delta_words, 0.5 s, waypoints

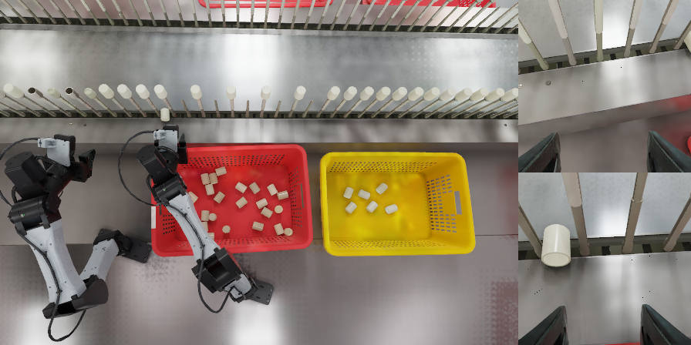R -214 978 282, 2 55 84, 100 0 -2, 47. L -455 890 209, 12 65 75, 99 -1 -15, 56. Camera 1081, 6 98 17, 100 -6 0

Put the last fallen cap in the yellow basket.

R left 39 down 15 away 44 tipaway 2 ccw 2 tipright 1 close 1 L right 0 tipaway 0 open 1
